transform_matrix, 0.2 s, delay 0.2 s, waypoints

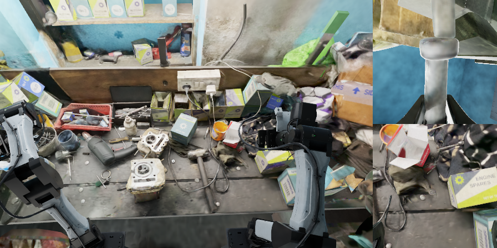R 276 -352 306, 49 1 -87, -1 -100 -1, 98. L 249 623 273, -45 78 -45, -80 -57 -20, 19. Camera -98 -24 965, 57 -3 -82, -3 -100 1
right matrix: 0.874 -0.009 0.487 0.276 -0.015 -1.000 0.008 -0.352 0.486 -0.014 -0.874 0.306; gripper: 0.098
left matrix: 0.406 -0.798 -0.445 0.249 -0.268 -0.570 0.777 0.623 -0.873 -0.196 -0.446 0.273; gripper: 0.019

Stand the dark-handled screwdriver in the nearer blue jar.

right matrix: 0.873 -0.009 0.487 0.276 -0.015 -1.000 0.008 -0.352 0.487 -0.015 -0.873 0.306
left matrix: 0.343 -0.822 -0.455 0.253 -0.228 -0.543 0.808 0.623 -0.911 -0.173 -0.374 0.274; gripper: 0.000
